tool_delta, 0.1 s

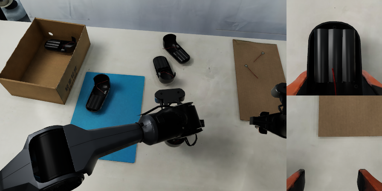R 352 591 264, 5 92 39, 99 1 -15, 69. L 87 660 289, 4 94 34, 100 -6 6, 58. Camera 722, 0 85 52, 100 0 0

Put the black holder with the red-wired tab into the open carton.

R500500500500500500501 L522479488497500506496
